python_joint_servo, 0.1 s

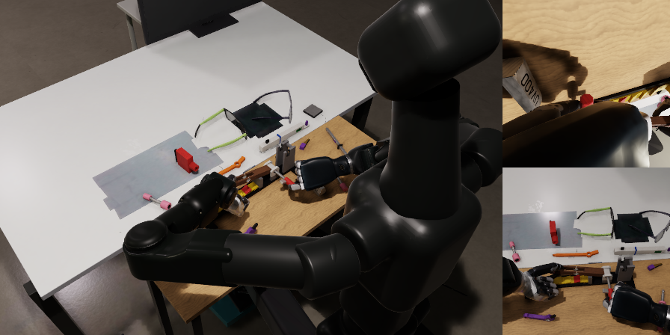R joints -39 -45 72 -21 -84 5 2, 368 -45 38, 48 34 -81, -11 94 33, 15, tips -30 89 169, -32 130 175, -33 99 117, -52 101 114, -69 103 109. L joints -64 50 -78 -19 -156 -8 56, 443 98 78, 57 -78 -25, -4 28 -96, 15, tips -7 92 172, -7 131 183, 6 98 122, 25 101 123, 44 103 122. Camera -267 552 1054, 55 -39 -74, -58 -81 0
right.servo_j([-0.679, -0.779, 1.254, -0.365, -1.465, 0.081, 0.031])
right.gripper.move(0.015)
right.move_thumb(-0.030, 0.089, 0.169)
right.move_index(-0.032, 0.130, 0.175)
right.move_middle(-0.033, 0.099, 0.117)
right.move_ring(-0.052, 0.101, 0.114)
right.move_little(-0.069, 0.103, 0.109)
left.servo_j([-1.109, 0.868, -1.367, -0.331, -2.728, -0.137, 0.985])
left.gripper.move(0.015)
left.move_thumb(-0.007, 0.092, 0.172)
left.move_index(-0.007, 0.131, 0.183)
left.move_middle(0.006, 0.098, 0.122)
left.move_ring(0.025, 0.101, 0.123)
left.move_little(0.044, 0.103, 0.122)

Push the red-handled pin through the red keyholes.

right.servo_j([-0.741, -0.764, 1.277, -0.416, -1.470, 0.028, 0.191])
right.gripper.move(0.000)
left.gripper.move(0.000)
